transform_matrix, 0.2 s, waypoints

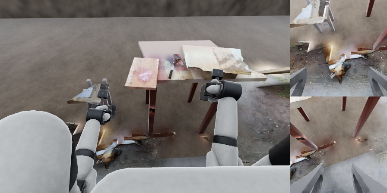R 556 -263 132, 65 -18 -74, -28 -96 0, 41. L 582 275 -3, 72 11 -69, -1 -99 -17, 89. Base. Camera 65 58 629, 70 -2 -72, -2 -100 1
right matrix: 0.709 -0.277 0.648 0.556 -0.206 -0.961 -0.185 -0.263 0.674 -0.003 -0.739 0.132; gripper: 0.041
left matrix: 0.695 -0.014 0.719 0.582 -0.130 -0.986 0.107 0.275 0.707 -0.168 -0.687 -0.003; gripper: 0.089
base: 0.000 0.000 0.000

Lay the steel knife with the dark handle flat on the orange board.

right matrix: 0.709 -0.276 0.649 0.556 -0.205 -0.961 -0.185 -0.264 0.674 -0.001 -0.738 0.132; gripper: 0.042
left matrix: 0.696 -0.014 0.718 0.582 -0.131 -0.985 0.108 0.275 0.706 -0.170 -0.687 -0.002
base: 0.008 0.005 0.000
